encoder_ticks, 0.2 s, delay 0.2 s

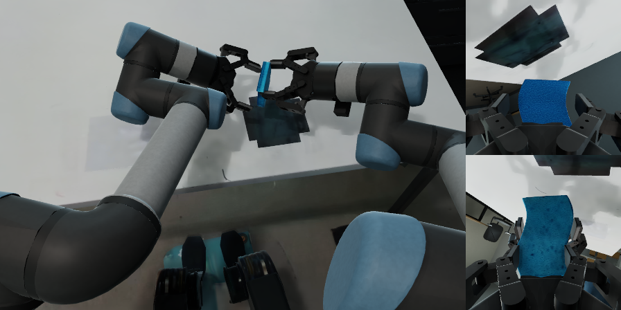R joints -203 -65 99 -144 -25 88, 725 -162 165, 48 78 -40, -86 34 -37, 55. L joints -201 -38 59 -131 -151 -89, 747 -132 113, -16 -87 -46, 87 -35 36, 85. Camera 136 -9 856, 51 -6 -86, -12 -99 0
-257,1311,3170,410,1765,3052,55,-242,1611,2719,561,330,1035,85

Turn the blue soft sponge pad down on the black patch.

-239,1293,3111,604,1644,2774,15,-164,1569,2672,785,312,1192,85
